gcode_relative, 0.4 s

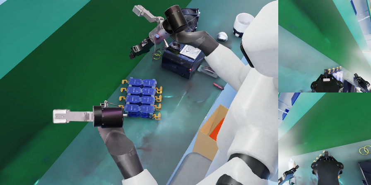R 538 -171 116, 54 32 -78, -24 -83 -50, 0. L 475 109 103, 44 -33 -83, 48 -70 53, 0. Camera 55 505 1040, 32 -48 -82, -84 -55 -1

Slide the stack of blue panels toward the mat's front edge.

T1 G91 G1 X-7.2 Y11.3 Z-4.8 A8.3 B7.5 C-4.2 S0.0
T2 G91 G1 X-17.0 Y-26.1 Z-6.1 A-7.1 B9.7 C10.1 S0.0
